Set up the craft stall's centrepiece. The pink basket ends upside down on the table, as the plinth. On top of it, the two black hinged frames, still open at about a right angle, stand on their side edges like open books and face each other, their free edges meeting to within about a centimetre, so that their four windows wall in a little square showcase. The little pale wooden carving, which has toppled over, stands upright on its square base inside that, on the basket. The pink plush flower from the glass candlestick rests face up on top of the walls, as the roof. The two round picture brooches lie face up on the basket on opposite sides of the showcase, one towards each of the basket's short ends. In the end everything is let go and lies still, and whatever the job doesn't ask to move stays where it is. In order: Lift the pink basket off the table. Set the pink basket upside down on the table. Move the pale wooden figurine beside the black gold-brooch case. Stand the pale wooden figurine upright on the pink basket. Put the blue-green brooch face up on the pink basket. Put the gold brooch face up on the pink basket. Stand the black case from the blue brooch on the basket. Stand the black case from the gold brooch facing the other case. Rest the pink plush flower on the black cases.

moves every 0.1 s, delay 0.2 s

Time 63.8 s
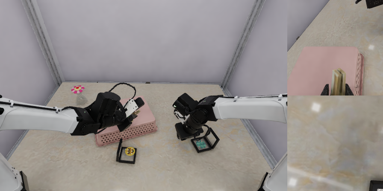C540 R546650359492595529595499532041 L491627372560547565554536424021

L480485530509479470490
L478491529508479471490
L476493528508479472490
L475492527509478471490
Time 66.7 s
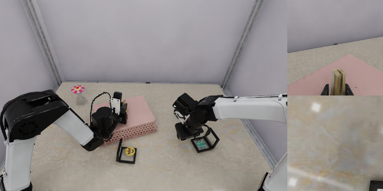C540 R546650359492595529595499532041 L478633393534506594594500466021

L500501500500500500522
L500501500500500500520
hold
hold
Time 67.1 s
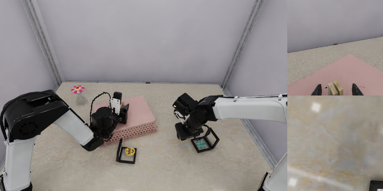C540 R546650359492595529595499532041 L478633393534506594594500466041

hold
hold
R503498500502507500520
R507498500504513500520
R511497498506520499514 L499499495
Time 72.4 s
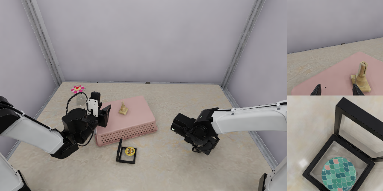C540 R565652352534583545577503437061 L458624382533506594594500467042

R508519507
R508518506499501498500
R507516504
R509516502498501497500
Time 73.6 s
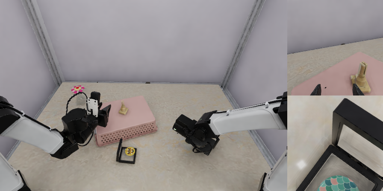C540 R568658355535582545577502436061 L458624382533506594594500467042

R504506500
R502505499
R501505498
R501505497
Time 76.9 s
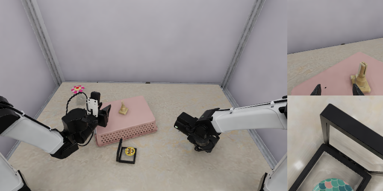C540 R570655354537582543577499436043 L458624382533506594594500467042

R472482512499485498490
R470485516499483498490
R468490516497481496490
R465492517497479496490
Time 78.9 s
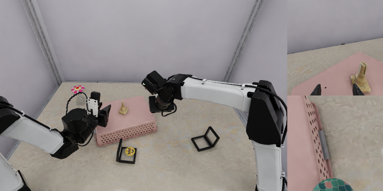C540 R518630385494583555599499511043 L458624382533506594594500467042

R472510520500486500490
R474514519501488500490
R472513523502489501490
R472513523503490502490
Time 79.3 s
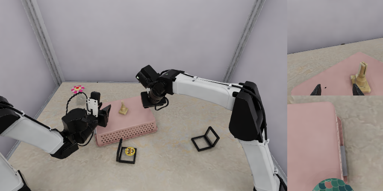C540 R508630392487583554597499525043 L458624382533506594594500467042

R478511518502492502490
R484512513502495502490
R488512511502497503490
R490514510502498503490
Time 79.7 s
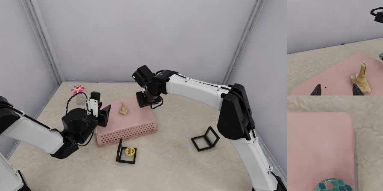C540 R503633396483583553595499532043 L458624382533506594594500467042

R490516510502499503490
R491520509502499503490
R493521508
R495523506
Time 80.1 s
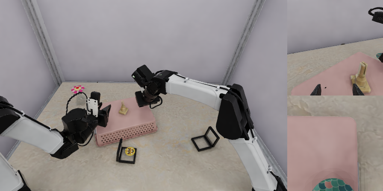C540 R501633397481582554594500533043 L458624382533506594594500467042

R496521505500499500490
R496519505
R496516505
R496516505
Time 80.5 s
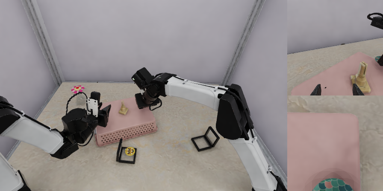C540 R502636397481582554594500533043 L458624382533506594594500467042

R496516506
R496516506
R496516506
R496515505
R497510503
R497503502
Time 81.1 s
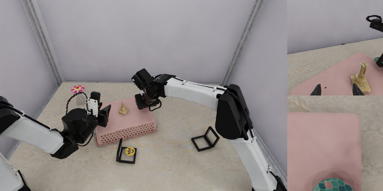C540 R501638398482582554594499533043 L458624382533506594594500467042

R497497501
R498495501
R499496500
R500497500
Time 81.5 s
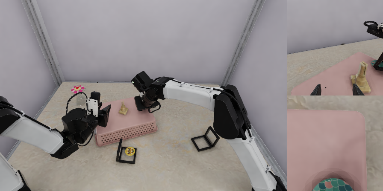C540 R501641399481582554594500534043 L458624382533506594594500467042

R500497499
R500497500
R500497499
R500497500
R500497500
R500497500
R500497500
R500497500
R500497500
R500497500
R500497500
R500497500
R500498500
hold
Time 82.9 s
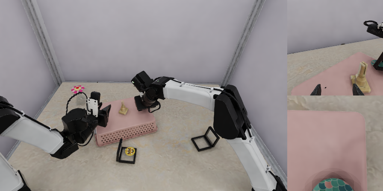C540 R500640399481582554594500534043 L458624382533506594594500467042

hold
R500499500500500500516
R500499500500500500516
R500499500500500500513
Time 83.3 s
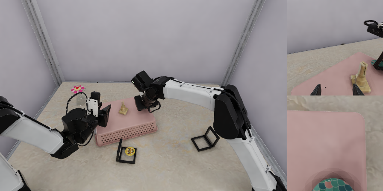C540 R501640399481582554594500534043 L458624382533506594594500467042

hold
hold
hold
L504509497496503506520
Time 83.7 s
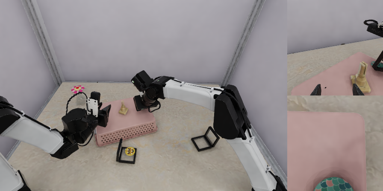C540 R500640399481582554594500534057 L458624382533506594594500467042

L507518493492506512520
R503494494499500499500 L510522488488510517513
R506487488497500497500 L513520485487513521500
R503479490499499499500 L515515482487515522500
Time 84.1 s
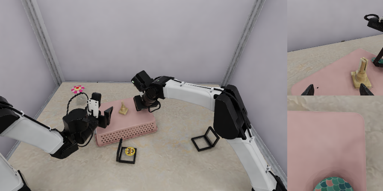C540 R501640398481582554594500534057 L458627381534511594594503466061

R498469494502500502500 L517512481486516523500
R508468496504499505500 L518512478486518524500
R520468495505499506500 L517513476485518524500
R533472488503498505500 L515513477486517523500
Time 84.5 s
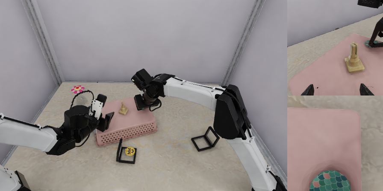C540 R502638397483583552594498534057 L461629377540528587588514455062

R538477486502498504500 L513513478487516522500
R538484487500498503500 L511512479488514520500
R537495483495498500476 L510509480489514518500
R536503478491497498476 L510506480490513517500
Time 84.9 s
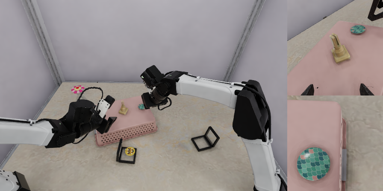C540 R511631393481583552594500535057 L464631373544545578578524442062

R537507474487497496485 L509503481490513516500
R543508471484497495500 L509502481490513516500
R547506470482498494500 L509503482490513516500
R549505468482498494500 L509505481490513516500
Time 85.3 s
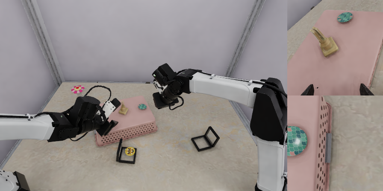C540 R522630388481586546594502535034 L467632369544558569568529432062

R537505473485498495500 L506507484492511513500
R537506471485497495500 L505511483491511514500
R538507471484497495500 L505511483491511515500
R545507469482497495500 L509509483490512516500
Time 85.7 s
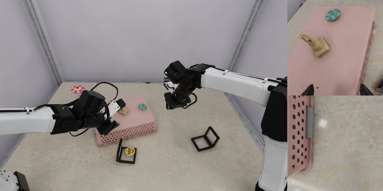C540 R534629384484592535594503534034 L469631366543567561558531425062

R538506474485498496500 L508506486492510512500
R539505473485498496500 L506508485492510513500
R539506471484498496500 L504510483491510514500
R546507469481498496500 L507509483490512515500
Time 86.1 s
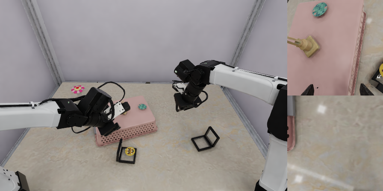C540 R545629380487596524594504533034 L471632364539575553549532419062

R537506473484499497500 L506507485492510512500
R539506474485499496500 L504507484491510512500
R538507472484499496500 L503508483491510514500
R544508470483499496500 L506508482490511515500
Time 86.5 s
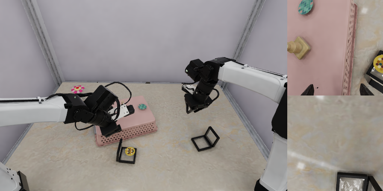C540 R557629376490599513595506531034 L473633361534582546540532414062

R536507474485499497500 L505507484491510512500
R538507473485500497500 L502509482490510513500
R537507472484499497500 L501509482490510514500
R543509471482500497500 L504508481489511515500
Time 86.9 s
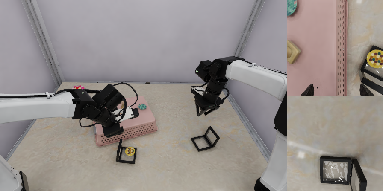C540 R568630373493600503596506528034 L475634359529587539531530410062

R535508474484500497500 L503507483491510512500
R525508476486500498500 L502509480489512515500
R513508478488499499500 L502510478487513518500
R506509480490498499500 L507511476486515522500
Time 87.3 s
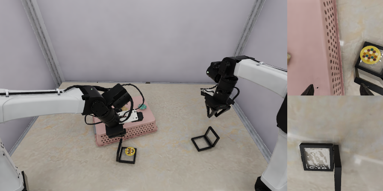C540 R579630371495600494597506525034 L477636357523592532522527406062

R504509482491499499500 L508514473484517524500
R503509483492499499500 L506516470483517525500
R503509484492499500500 L503514472483516525500
R503509484492499500500 L498510475486513520500
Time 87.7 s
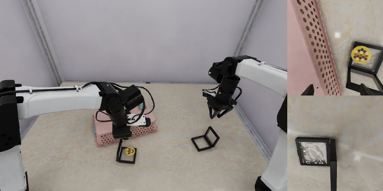C540 R581630369496600492596506526034 L483638354511597521507521402062

R503508484492499500500 L494509475486512519500
R502507486493500500500 L491507476487511518500
R501504491496500500500 L494505478488510518500
R500502496 L494506479489509516500
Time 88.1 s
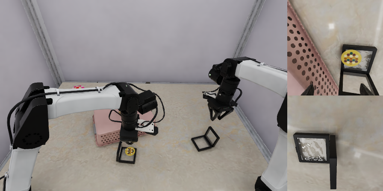C540 R581631367496599488596507526034 L488641351498599512494512401062

L493506481490507513500
L492504484492506510500
L495502487494505508500
L498502489495504506500
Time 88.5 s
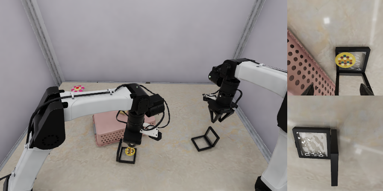C540 R582632365496599485596508526034 L490643349490599507487506401062

L497502489495504506500
L494502488495503506500
L492502488495503506500
L492501489495503506500
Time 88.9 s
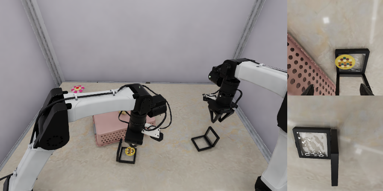C540 R582632365496599485596508526034 L491643349489599507485505401062

L492501489495503506500
L492501489495503506500
L492501490495502505500
L493501491496502504500
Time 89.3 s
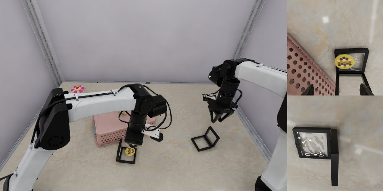C540 R582632365496599485596508526034 L491643348488599506485504401062

L495500495498501502500
L498500498
hold
hold
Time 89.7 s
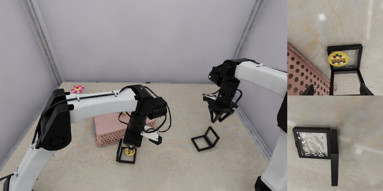C540 R582632365496599485596508526034 L489643346484599503483500402062

hold
L501514503501500498500
L503525506502499497500
L503527507502499497500
L501525507502499497500
L501522507502499496500
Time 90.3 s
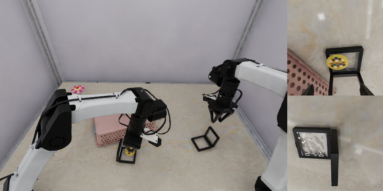C540 R582632365496599485596508526034 L489647346483599502482499402062

L497524505
L496521505501499498500
L499515505
L500510506501499497500
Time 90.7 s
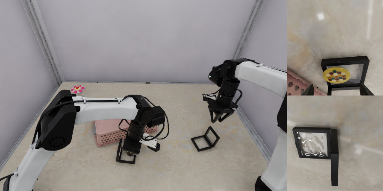C540 R582632365496599485596508526034 L488655345483599502482499402062

L498510505
L498508505
L495509504501499500500
L494509504
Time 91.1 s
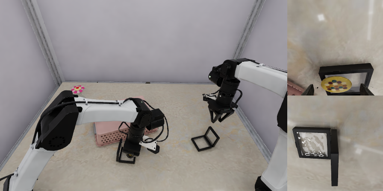C540 R582632365496599485596508526034 L488658345484599502481499402062

L493509504500499501500
L493508504
L496505505
L496505505
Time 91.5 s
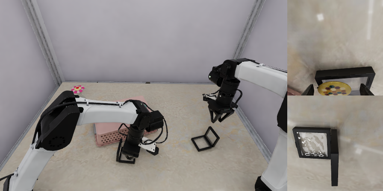C540 R582632365496599485596508526034 L487660345483599502481499402062

L496505505
L496505505
L496505505
L496504504
L496504503
L496504503
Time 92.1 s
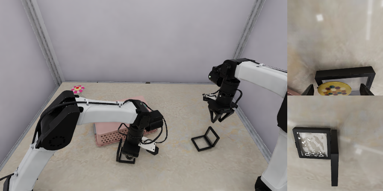C540 R581632365496599485596508526034 L487660345484599501482498402062

L495504503
L496504503502499501470
L496504503502499501470
L496504504502499501479
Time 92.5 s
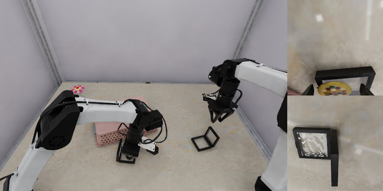C540 R581632365496599485596508526034 L487660345484599500482497402057

L497502504502500501490
L497502504502500502490
L496502503501500502490
L493495501501500503490
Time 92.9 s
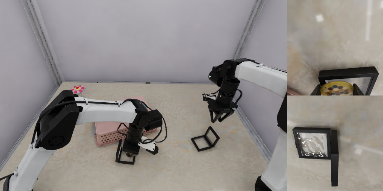C540 R581632365496599485596508526034 L487660345485599500482497402042

L490488499500500504490
L494485501501500503490
L498483503502500501490
L499483504
L502484504
L503484504
L503484504
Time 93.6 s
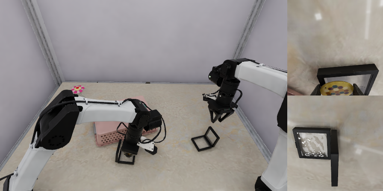C540 R581632365496599485596508526034 L486659345483599499482496402042

L503484504
L503484504
L503485504
L502488502
L501492501
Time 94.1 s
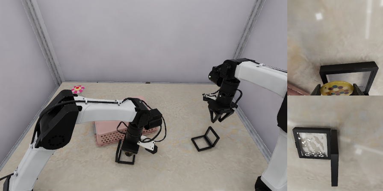C540 R581632365496599485596508526034 L486658346483599500482497402042

L500494500
L501495500
L502495500
L502498500
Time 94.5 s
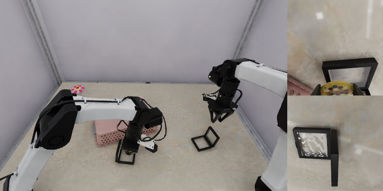C540 R581632365496599485596508526034 L486656346482598501482498402042

hold
L501502500
L501502500
L501502500
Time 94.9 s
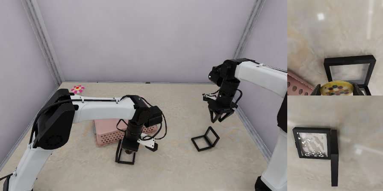C540 R581632365496599485596508526034 L486655346484599502482499402042

hold
L501502500
L501502500
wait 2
L500502500
L500502499
L500502500
L498492494498499502490
L496483489497499504490
L497471483497501505490
L497464479497503506490
L491459487497509505490
L486455498497515504490
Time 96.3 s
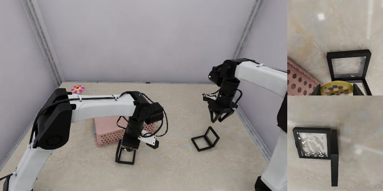C540 R581632365496599485596508526034 L487649346484599502482499402042

L476463514498518503490
L471468526499520502490
L467474534500520501490
L466480539501519500490
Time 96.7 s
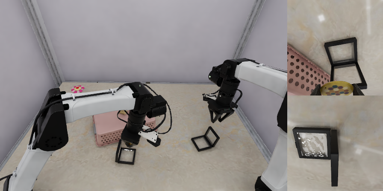C540 R581632365496599485596508526034 L487639346484599503470498405042

L469485538502518500490
L470488537503517499490
L477493529502514499490
L474498527502511500490
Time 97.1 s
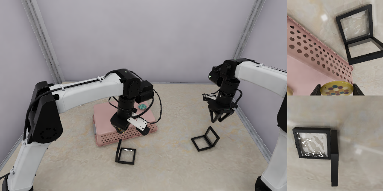C540 R581632365496599485596508526034 L478634358485599505457498410042

L471503527501508501490
L466506528500507501490
L470504525500505501490
L468504524501503501490
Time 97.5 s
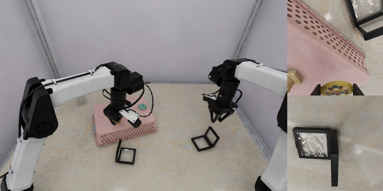C540 R581632365496599485596508526034 L471633367486599508450500413042

L470504520
L470506518
L473505516500502501490
L478504513
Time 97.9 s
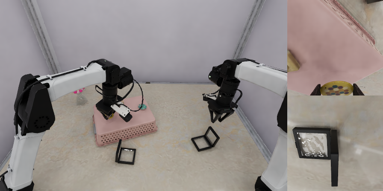C540 R581632365496599485596508526034 L461634376486599508450500414042

L484508509500501500490
L490512505500501500490
L492514503
L493513503501500500490
